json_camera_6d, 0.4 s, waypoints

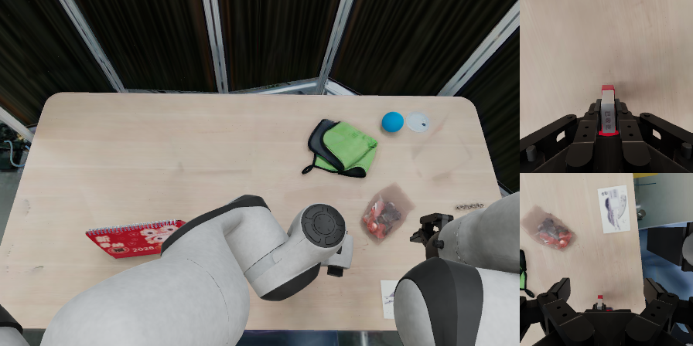R 270 160 559, 0 38 92, -17 91 -38, 85. L 89 200 790, -2 38 93, -21 90 -37, 13. Camera 891, 1 -38 -92
{"right": {"position": [0.270, 0.160, 0.559], "rotation": [0.986, 0.154, -0.061, -0.165, 0.911, -0.377], "gripper": 0.085}, "left": {"position": [0.089, 0.200, 0.790], "rotation": [0.977, 0.203, -0.062, -0.211, 0.904, -0.371], "gripper": 0.013}}

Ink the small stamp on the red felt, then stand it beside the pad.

{"right": {"position": [0.270, 0.160, 0.559], "rotation": [0.986, 0.154, -0.061, -0.165, 0.911, -0.377], "gripper": 0.085}, "left": {"position": [0.103, 0.213, 0.821], "rotation": [0.978, 0.202, -0.060, -0.210, 0.904, -0.372], "gripper": 0.000}}
